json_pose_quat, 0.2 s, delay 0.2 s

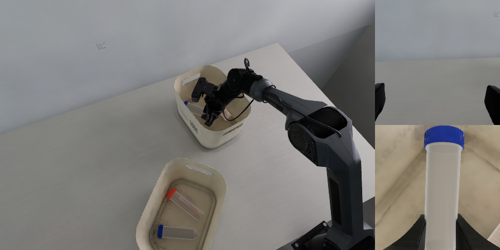R 514 -254 48, 27 26 -93, 65 -76 -2, 28. L 182 295 265, 99 -3 -10, -4 -99 -10, 99. Camera 146 29 754, 44 -25 -86, -49 -87 0
{"right": {"position": [0.514, -0.254, 0.048], "rotation": [0.077, -0.922, -0.336, -0.175], "gripper": 0.028}, "left": {"position": [0.182, 0.295, 0.265], "rotation": [0.023, -0.738, 0.051, -0.672], "gripper": 0.099}}

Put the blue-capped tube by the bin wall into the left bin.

{"right": {"position": [0.460, -0.252, 0.148], "rotation": [0.061, -0.955, -0.177, -0.230], "gripper": 0.000}}
